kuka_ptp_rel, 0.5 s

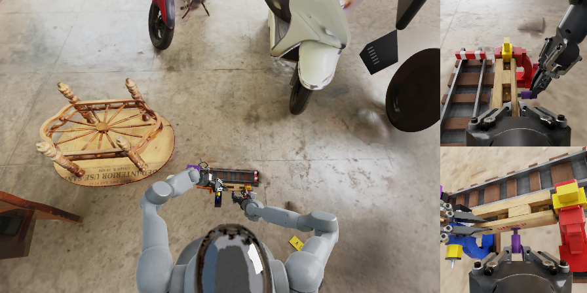R joints -18 54 -66 83 112 4 25, 449 -54 83, 47 35 -81, -6 -90 -43, 16. L joints -3 -73 96 -42 -61 -20 39, 489 -15 113, -3 -71 -70, -100 5 -1, 11. Camera 46 17 1541, 47 1 -88, 0 -100 -1

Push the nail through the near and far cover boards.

R: PTP_REL {A1 0.14, A2 0.41, A3 0.09, A4 -0.78, A5 0.14, A6 -0.32, A7 -0.32}
R: GRIP(0.0)
L: PTP_REL {A1 0.95, A2 0.47, A3 -2.62, A4 0.76, A5 2.17, A6 0.35, A7 0.99}
L: GRIP(0.0)
